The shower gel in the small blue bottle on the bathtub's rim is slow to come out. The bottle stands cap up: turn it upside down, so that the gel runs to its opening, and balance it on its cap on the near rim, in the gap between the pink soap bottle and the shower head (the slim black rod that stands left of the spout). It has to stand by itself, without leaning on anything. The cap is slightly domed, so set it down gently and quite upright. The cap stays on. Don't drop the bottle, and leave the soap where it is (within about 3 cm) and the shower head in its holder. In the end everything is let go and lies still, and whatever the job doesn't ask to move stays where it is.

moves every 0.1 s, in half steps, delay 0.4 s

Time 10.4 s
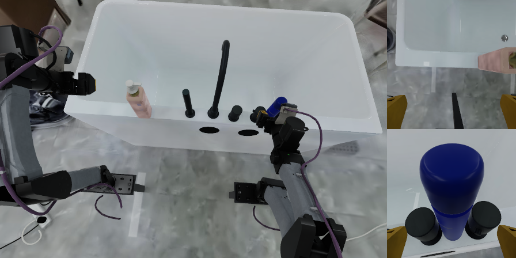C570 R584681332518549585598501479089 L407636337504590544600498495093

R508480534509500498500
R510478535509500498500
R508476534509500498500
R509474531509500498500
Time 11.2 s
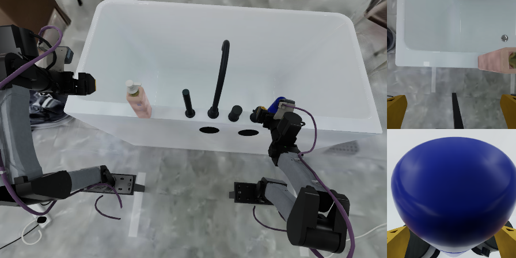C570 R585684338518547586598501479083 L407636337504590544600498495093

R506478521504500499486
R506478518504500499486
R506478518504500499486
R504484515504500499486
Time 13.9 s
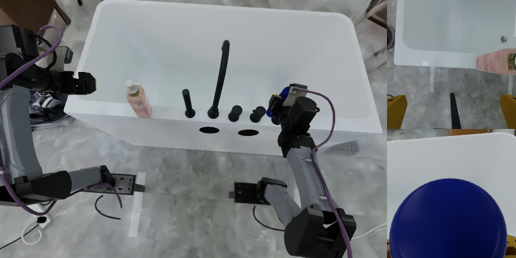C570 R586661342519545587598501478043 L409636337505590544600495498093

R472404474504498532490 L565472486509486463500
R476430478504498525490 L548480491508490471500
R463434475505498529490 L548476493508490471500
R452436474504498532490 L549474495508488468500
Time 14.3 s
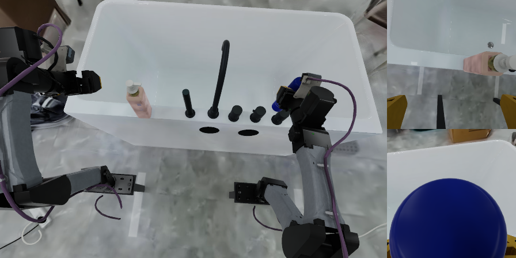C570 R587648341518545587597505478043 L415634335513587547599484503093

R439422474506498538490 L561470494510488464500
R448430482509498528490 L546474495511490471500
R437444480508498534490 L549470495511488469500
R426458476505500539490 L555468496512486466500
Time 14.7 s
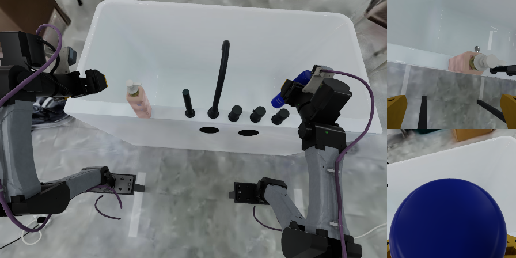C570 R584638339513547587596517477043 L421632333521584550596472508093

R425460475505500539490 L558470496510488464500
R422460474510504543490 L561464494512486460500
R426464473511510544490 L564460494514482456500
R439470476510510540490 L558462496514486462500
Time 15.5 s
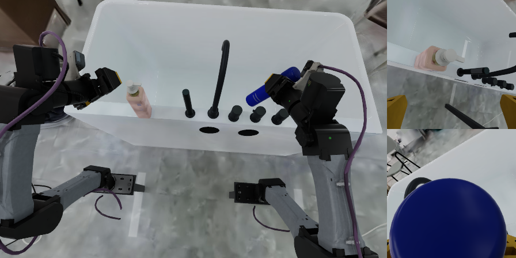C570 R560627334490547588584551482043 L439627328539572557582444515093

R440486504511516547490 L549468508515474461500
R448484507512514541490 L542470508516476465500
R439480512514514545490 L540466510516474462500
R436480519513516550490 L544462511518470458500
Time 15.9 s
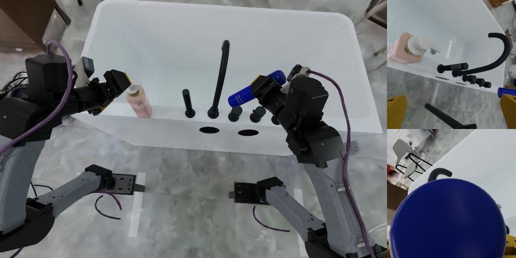C570 R550626332484546587574564480043 L448625326547564561571432518093

R442484520513514543490 L539466511516474462500
R435484520512512549490 L541464511517472459500
R432478520515514552490 L543460513519470455500
R439476516515512546490 L536460510518474461500
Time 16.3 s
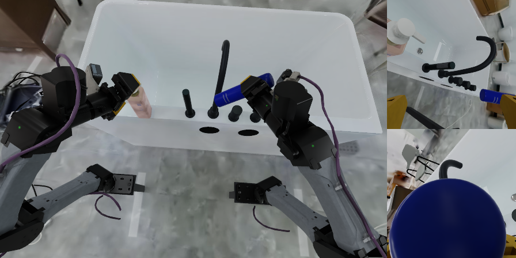C570 R540626331478543588563575479043 L455626324551557565560423521093

R434476516513512550490 L537458509517472457500
R432474517513514553490 L539454511519468453500
R441474515514514547490 L533458510517472457500
R444474513514512547490 L530458510515474458500
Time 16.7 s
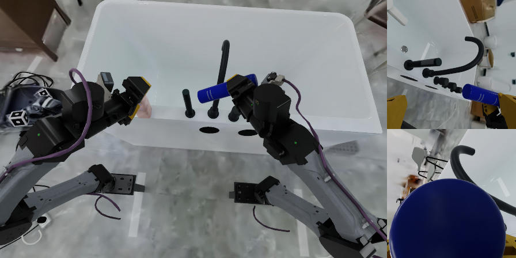C570 R528628332472538588548585479043 L465627322554548569548415522093

R454472513513512546490 L524454515514472459500
R455472510514512545490 L524462512514474462500
R456474509513510540490 L526470508510480467500
R465476507511510537490 L517474509510480470500
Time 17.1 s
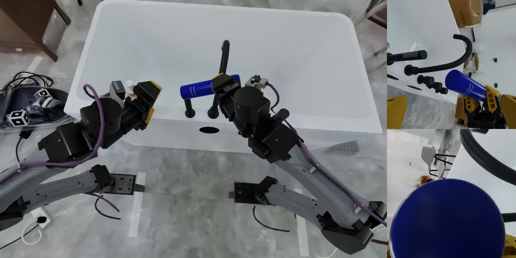C570 R516628334467532589531593478043 L473626321555535576531407521093

R475476507510510533490 L513476510509482475500
R481476505510510530490 L510474507507486477500
R482478503511508527490 L508476507507488480500
R481480502510506525490 L509480505507488482500
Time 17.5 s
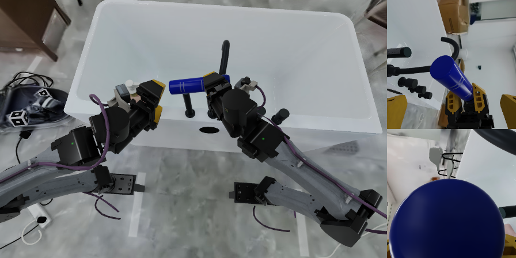C570 R509627335465526590518596479043 L478624321553526581518403519093

R483484501509506521490 L508484504506490485500
R484484499507506520490 L508486504505490486500
R487484500507506520490 L505488504503492488500
R492484499509506518490 L502488503504492489500
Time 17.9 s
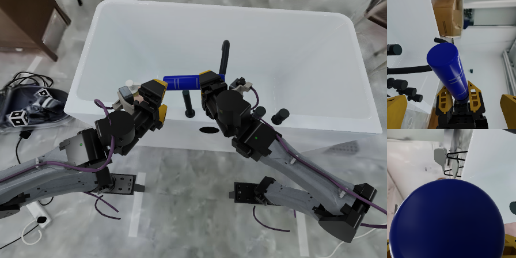C570 R506626336464522591510598480043 L479623321551520583510402517093

R497482500508506517490 L501490504504494492500
R499482498508506514490 L498492504502494493500
R499486496507504512490 L498492504502494493500
R499486496507504512490 L500492503501496494500
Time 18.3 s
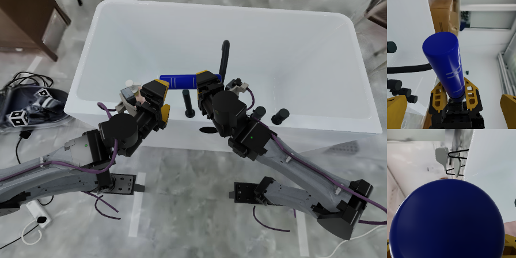C570 R504627336464521591507598480043 L481622321551518584507402517093

R499486498507504512490 L500494503
R502486499505504509490 L501496502
R503484500505502506490 L500496500
R502490499
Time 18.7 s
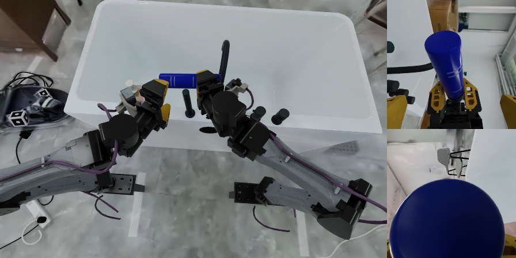C570 R503626336465519592505598481043 L481621321550516585504401516093

R500494497
hold
hold
hold
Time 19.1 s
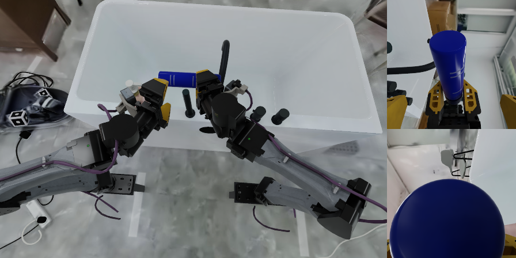C570 R503625336466516593500599483043 L481621321549515586503401516093

L506500511
L513502520
L527504542500502497500
L533502556501502494500
L534494554502504493500
L536484543504508492493
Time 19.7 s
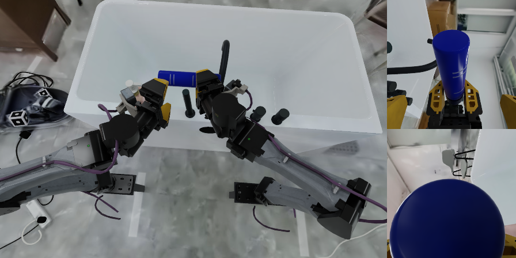C570 R503625336465515593500599484043 L482622322549516586503401516093

L531474534506510488493
L528466529506510488493
L524462525507508490500
L521462521505508491500
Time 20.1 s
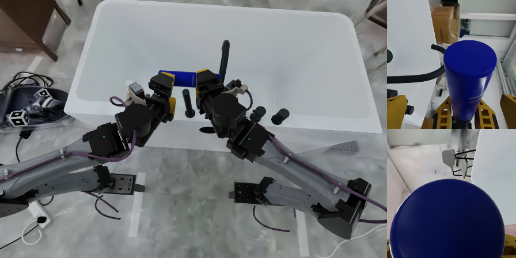C570 R503624336465515593499599484043 L485627331545519587504402519090

L519466518507508492500
L515468516505508494500
L515470516505506494500
L516470518505506494500
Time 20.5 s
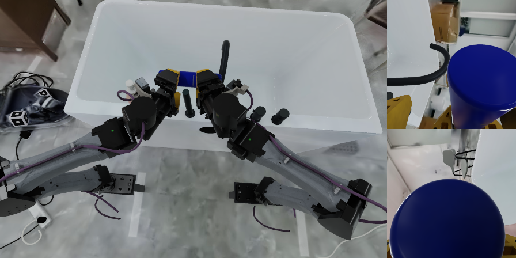C570 R503624336465515593499599484043 L488627334547517587502402519084

L514470515506506495500
L509470511506506495493
L508468507506506495493
L506468505506506495486
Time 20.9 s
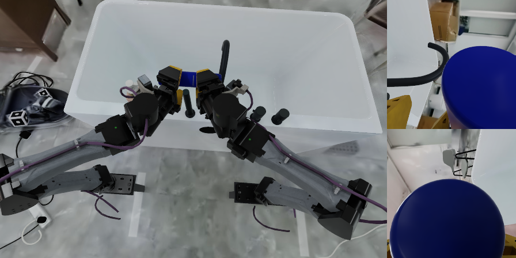C570 R503624336465515593499599484043 L490627337548517586501402519084

L506470505506506495486
L505470506505504496486
L505476504505504496486
L504484502504504499486
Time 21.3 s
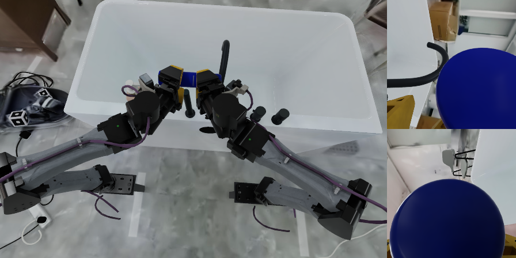C570 R503624336465515593500599484043 L490627337548516586501402518072

L503496500501502502486
L500500500501500502486
L498500501500500500486
L498498501500500500486
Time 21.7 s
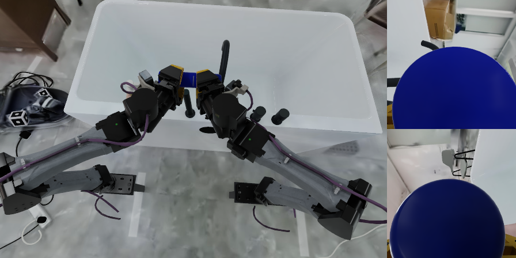C570 R503625336465515593500599484043 L491624338550513586499401516049

L498498501500500500493
L498498501500500500493
L498498501500500500493
hold
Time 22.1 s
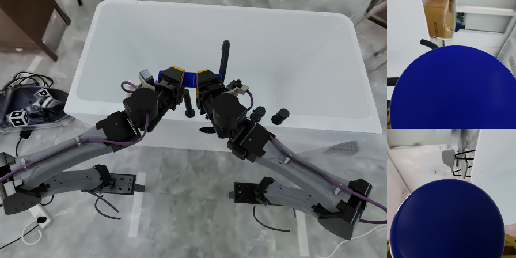C570 R504624336466515593500599484043 L491624338550513585499401516042

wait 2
R500502503500500500540
R500502503500500500540
R500504500500500500537
R501508502498500497513 L502490496
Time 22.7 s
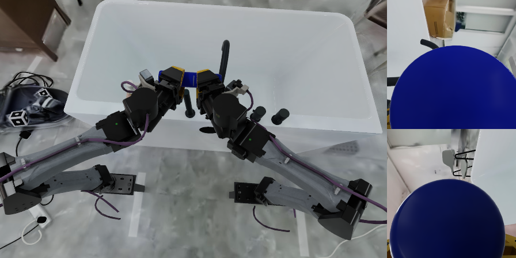C570 R504624336466515593500599484043 L491624338551513585499401516042

R501510502498500497507 L502488496
R500510500 L502488496
R501510502 L502488496
R501510502 L502488496
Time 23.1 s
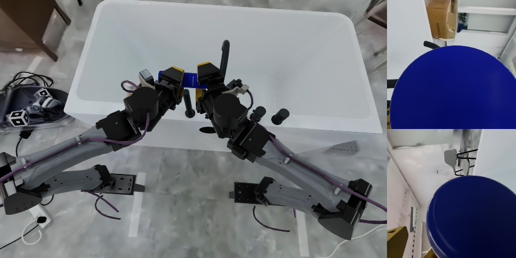C570 R503623336465513593498599485093 L491625339550516585502401517042

R505508491 L500488497
R510506480 L499488498
R519504455 L499488498
R526502432 L499490498
R531508436495502491500 L497490500502500499490
R536514452497504487500 L494490499502500503490
R535530476499504476500 L487492500505500516490
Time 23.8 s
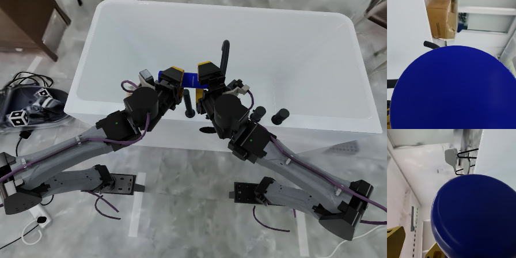C570 R504622334463512592497599486093 L491625339550516585502401517042

R529542485502498463500 L480494500506500528490
R524544489505492451500 L473500501509502544490
R523540487509486445500 L466508498508502557490
R520538487510480441500 L459514499509502564490
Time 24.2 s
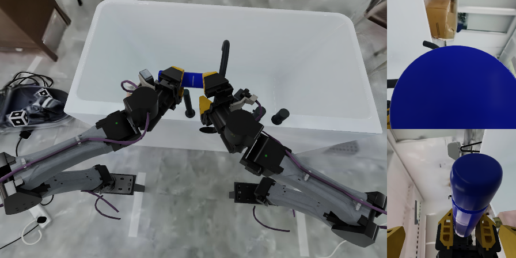C570 R507619324460510591497599488093 L491625339550515585501401516042

R519540488512478440500 L454520500507500568490
R514542489511476439500 L453522501506500571490
R510544490511474439500 L451526502508500572490
R504546492510474437500 L447526503508498572490
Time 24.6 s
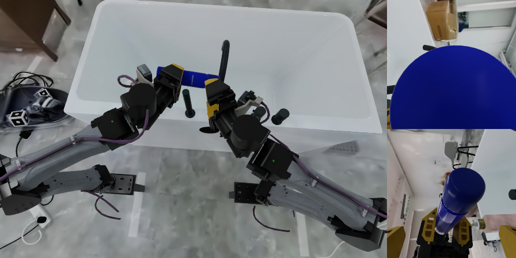C570 R511621321458513590518598494093 L489621339549518585519402510042

R501546494510474437500 L444526503508498572490
R498544494511474439500 L441524505508496572490
R498538497512474440500 L439522506509496574490
R498532497513474442500 L439522506509494574490
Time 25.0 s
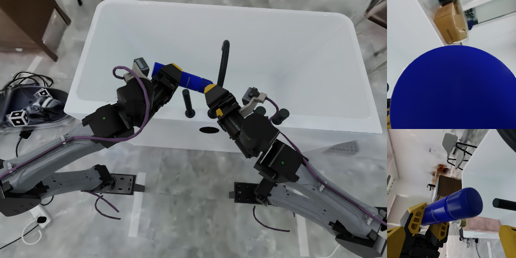C570 R513624320452518586542591504093 L486621339545526585544410504042

R499528498513474442500 L439524506507494575490
R499524498513474442500 L441524512507494575490
R498518501513474445500 L445528520509494577490
R498514501514472446500 L452534527507492578490
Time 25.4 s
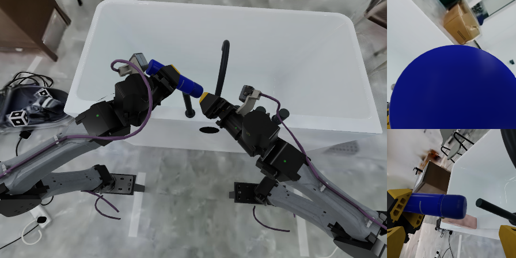C570 R513629320448526581563576516093 L482621339539532586567425498042

R498516501514474446500 L462542532505492579490
R500516500514474443500 L468562534504494580490
R500516500514474443500 L470580533505494579490
R503514500514476449500 L470600530505492575490
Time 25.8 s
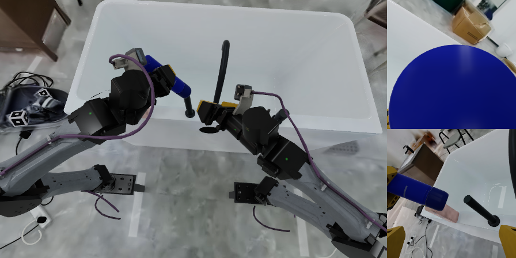C570 R513632319446534577577556529093 L477619340531535589583445493042

R504512502512478453500 L473620531504492568490
R505512504510482460500 L478624530502492559490
R504510505509484463500 L479622529503492546490
R505508504509484465500 L478612527504492538490
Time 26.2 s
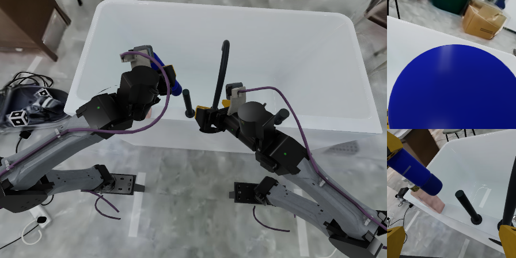C570 R513635319446543572584533543093 L476624344521537590595471489042

R505506504507486467500 L477608525505490529490
R504504505506488472500 L477610523504490525490
R504502505506492478500 L477614520502490519490
R504502505505494481500 L477612515501490517490
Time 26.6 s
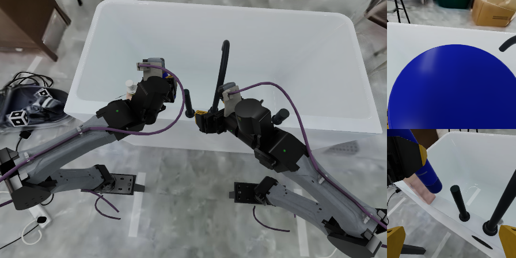C570 R513637319448549570584515552093 L476640347515539591599491488042

R504500505502496486500 L477610513501490514490
R501496504501498492500 L476604508500490513490
R501494504 L474596505501490512490
R501494504 L472584504500490513490
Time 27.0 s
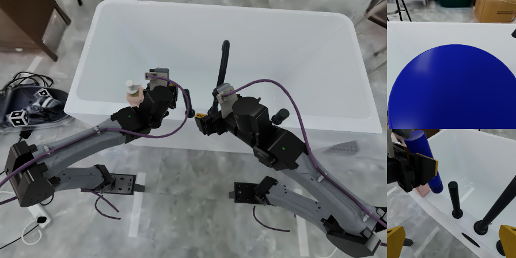C570 R513638319449552568582505557093 L476652349513539591599496488042

R501494504 L471574505500490513490
R501496504 L470566503500490513490
R502498503 L468562502498490514490
R502500503 L464562500497490515490
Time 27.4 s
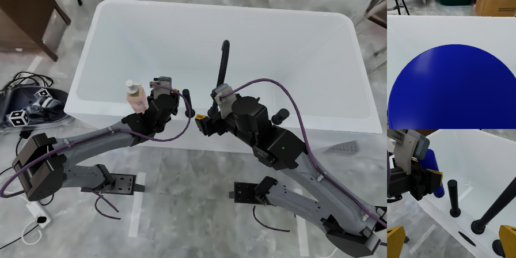C570 R513638319449553568581502559093 L477665349513539591599496488042

L464562500497490515490
L463562498495490516490
L465560497496490518490
L465558497496490518490
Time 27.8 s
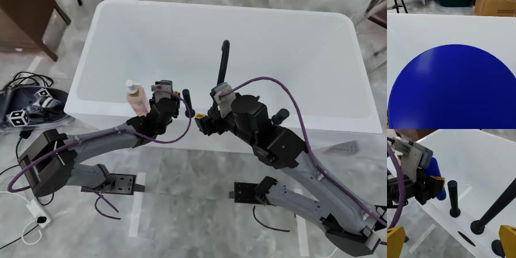C570 R513638319450554567581501559093 L477669350513537592599494488042

L464560495495490519490
L464556495495490519490
L461552495495490519490
L461548495495490519490
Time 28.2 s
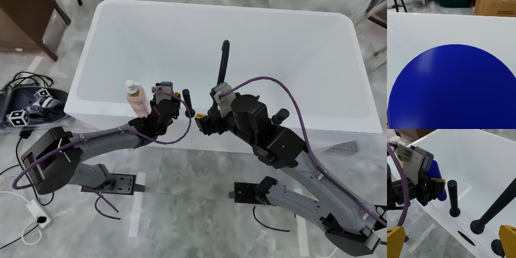C570 R513638319450554567581501559093 L478671350513536592599494488042

L461548495495490519490
L461548495493490520490
L461548495493490520490
L465542494493492518490
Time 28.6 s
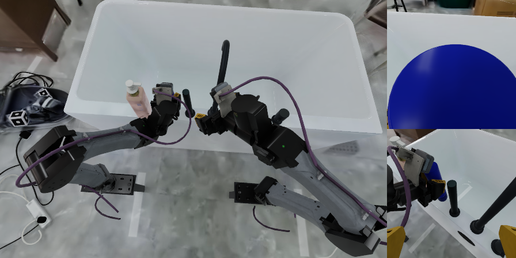C570 R513638319450554568581501559093 L478672351514536592599493488042

L476528495495494514490
L488514497496498508490
L493508498
L496506498
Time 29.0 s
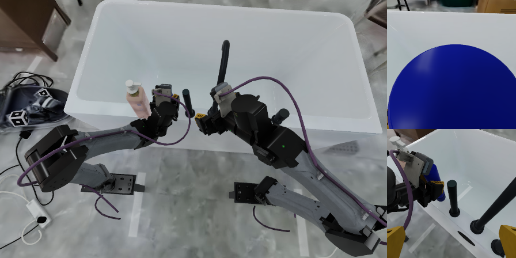C570 R513638319450554568581501559093 L475676350510537592599497490042

L498506497
L500504497
L500502497
hold
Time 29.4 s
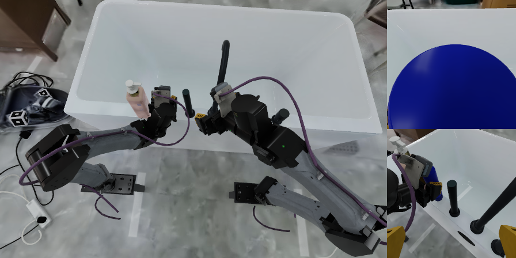C570 R513638319450554568581501559093 L473678350507538592600501492042

hold
hold
hold
hold
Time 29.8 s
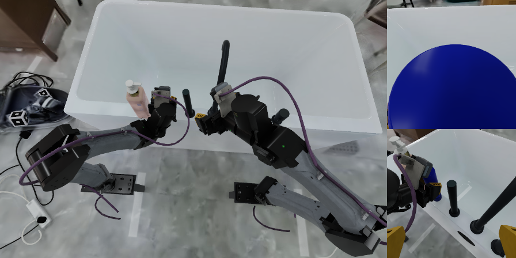C570 R513638319450554568581501559093 L473678350506539592600502492042

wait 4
L503502500
L503506500
L500512500
L500516500
L501516502
L506514505503500498490
L508514507
L508510507
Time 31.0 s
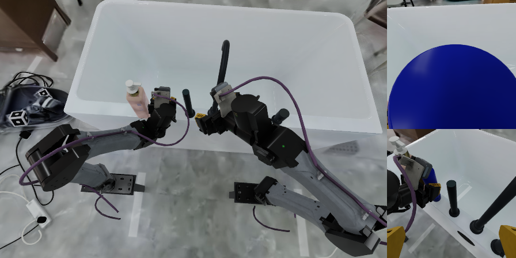C570 R513638319450554568581501559093 L472680349506540591600503492042

L504510505
L502510503500500500521
L501510502500500500521
L501512502498500501515
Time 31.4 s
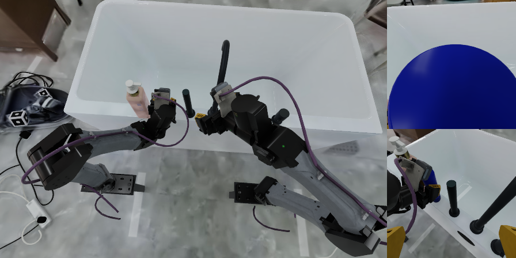C570 R513638319450554568581501559093 L472681349506540592600503492042

L500516500
L499518498
L499516498
L499510498
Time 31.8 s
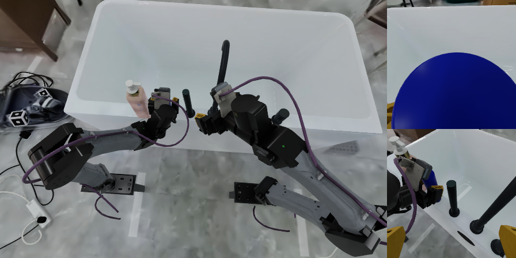C570 R513638319450554568581501559093 L473680350507538592600501492062

L499506498
L499504498
hold
hold
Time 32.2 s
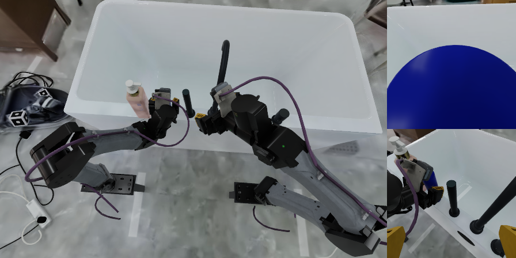C570 R513638319450554568581501559093 L473682350506539592600502492062

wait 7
L498500494500500500508
L499498488500500500508
L498490471
L497480457
L495462441
L492446433
L488436431503494498500
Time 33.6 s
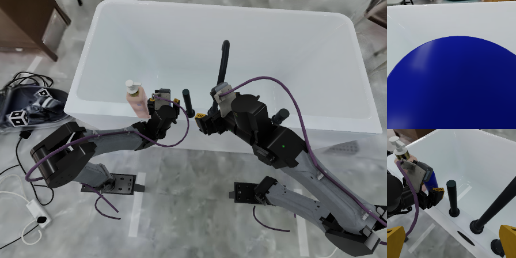C570 R513638319450554568581501559093 L472683349506540591600503492070

L482440431502494499500
L478444436500492503513
L480440445501492502513
L484442462503492500517
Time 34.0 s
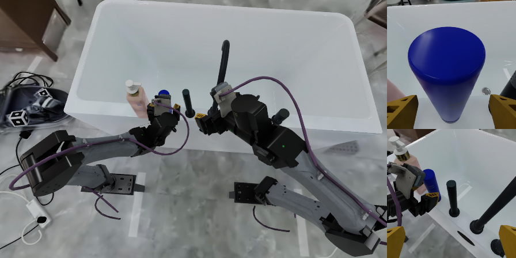C570 R513638319450554568581501559093 L473678341509540591599502490070

L488446474503492498511
L489456489505492496506
L494464495504494495500
L496464498505494494500
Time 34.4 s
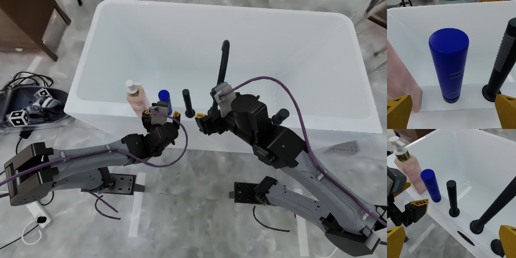C570 R513638319450554568581501559093 L472672330508541591599504489087

L500462500507496492500
L503460500507496492500
L503460500505496491500
L503464500505498491500
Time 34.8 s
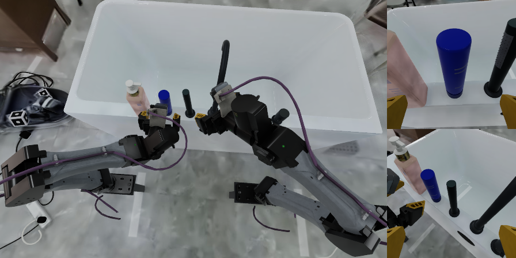C570 R513638319450554568581501559093 L470672328505542591599506491092

L500478500504498495500
L499494498
hold
hold
